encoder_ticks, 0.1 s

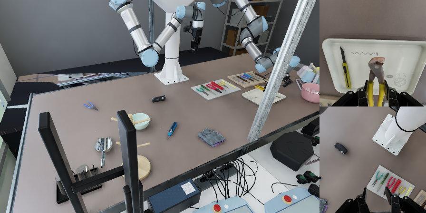R joints 27 -26 114 -139 107 -143, 327 6 359, 0 1 -100, -55 84 1, 53. L joints -66 -136 -45 -88 -139 -21, 687 494 71, -33 -1 -94, 7 -100 -1, 43. Camera 1445 -870 789, -74 38 -56, 45 89 0
2352,1757,3350,467,3268,426,53,1302,497,1536,1048,463,1809,43

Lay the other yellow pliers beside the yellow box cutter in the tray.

2352,1757,3350,467,3268,426,53,1280,505,1587,1023,460,1869,3
